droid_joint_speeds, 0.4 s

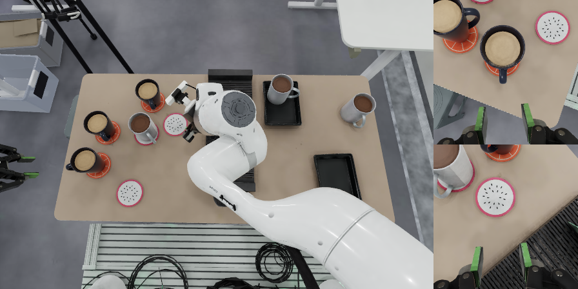R joints 43 22 -3 -100 12 147 -21, 575 92 153, 27 36 -89, 81 -58 1, 43. L joints -5 -21 35 -137 -15 118 101, 419 567 182, 18 -40 -90, -91 -42 0, 43. Camera 294 2 855, 29 2 -96, 1 -100 -2

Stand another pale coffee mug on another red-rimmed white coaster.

[-0.63, -0.08, 0.18, -0.03, 0.44, -0.35, -1.24, 0.48, 0.00, 0.00, 0.00, 0.00, 0.00, 0.00, 0.00, 0.48]
